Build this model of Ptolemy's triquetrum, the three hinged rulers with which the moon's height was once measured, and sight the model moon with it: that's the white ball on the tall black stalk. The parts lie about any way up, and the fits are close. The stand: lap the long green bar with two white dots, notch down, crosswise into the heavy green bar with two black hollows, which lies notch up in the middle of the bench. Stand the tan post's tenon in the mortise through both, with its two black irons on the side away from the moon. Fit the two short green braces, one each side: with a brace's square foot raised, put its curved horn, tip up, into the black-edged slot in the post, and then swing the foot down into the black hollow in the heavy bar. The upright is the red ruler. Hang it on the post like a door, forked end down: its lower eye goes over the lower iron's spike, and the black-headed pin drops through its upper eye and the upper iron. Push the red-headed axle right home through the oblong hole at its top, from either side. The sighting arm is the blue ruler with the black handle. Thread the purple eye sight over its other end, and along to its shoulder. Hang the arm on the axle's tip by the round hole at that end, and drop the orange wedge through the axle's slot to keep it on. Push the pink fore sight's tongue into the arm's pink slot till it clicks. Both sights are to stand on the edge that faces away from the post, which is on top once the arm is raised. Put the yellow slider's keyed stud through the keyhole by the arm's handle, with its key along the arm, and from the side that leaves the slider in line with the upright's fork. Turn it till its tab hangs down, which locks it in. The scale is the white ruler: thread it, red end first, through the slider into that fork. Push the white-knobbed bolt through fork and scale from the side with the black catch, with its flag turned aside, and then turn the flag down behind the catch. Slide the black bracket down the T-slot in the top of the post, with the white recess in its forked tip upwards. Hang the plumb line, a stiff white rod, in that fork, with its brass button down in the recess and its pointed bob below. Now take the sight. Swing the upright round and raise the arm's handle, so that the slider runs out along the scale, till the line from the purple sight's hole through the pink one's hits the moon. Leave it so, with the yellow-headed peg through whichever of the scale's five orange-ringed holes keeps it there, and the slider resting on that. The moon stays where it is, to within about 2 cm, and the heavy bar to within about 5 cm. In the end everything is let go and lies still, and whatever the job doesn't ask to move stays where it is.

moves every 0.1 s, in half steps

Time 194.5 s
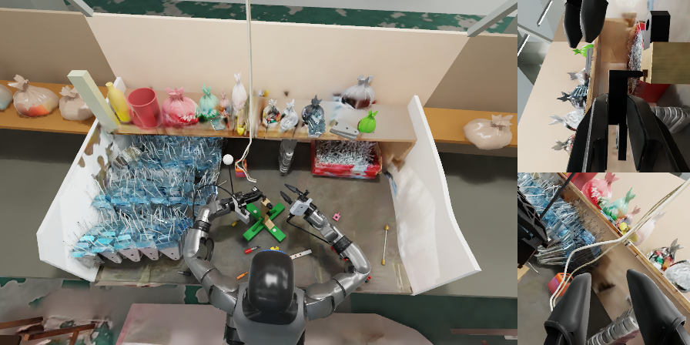C557 R522715375426487566554430547028e583728308 L506727376594499535501600501014e448731321

L500512500
L500512500
L500512500
L500512500
L500514500
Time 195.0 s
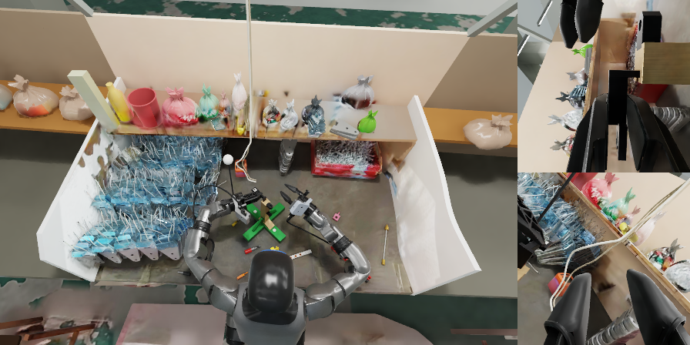C557 R522715375426487566554430547028e583728308 L506728375594499535501600501014e448731321

L499514502
L499514502
L499518502
L498522499
L498520499
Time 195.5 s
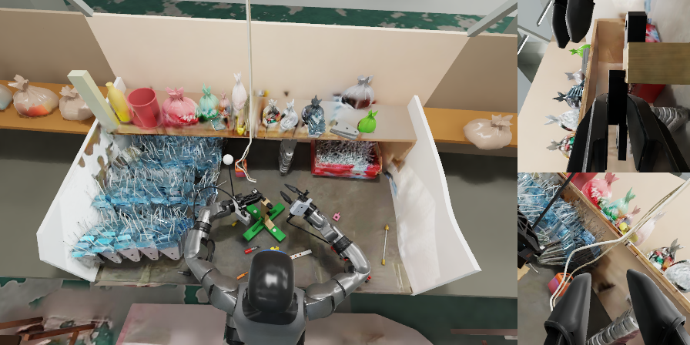C557 R522715375426487566554430547028e583728308 L506730375594499535501600501014e448732321

L500518500
L500520500
L499520502
L499516502
L499512502
